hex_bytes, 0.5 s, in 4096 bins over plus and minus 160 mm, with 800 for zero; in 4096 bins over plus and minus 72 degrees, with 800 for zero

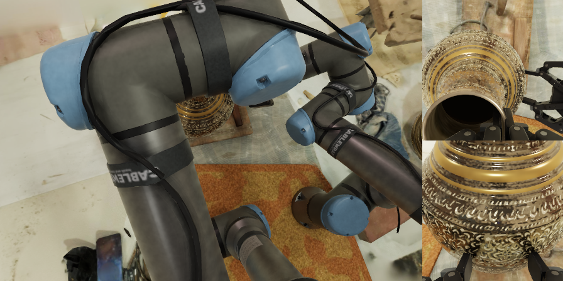R 128 662 236, -75 65 -14, -19 0 98, 61. L 52 493 225, 9 100 2, 95 -9 30, 6. Camera 932, 9 99 14, 100 -10 0

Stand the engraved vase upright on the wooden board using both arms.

6E77D38448008008004F87C286390E800800800FEE
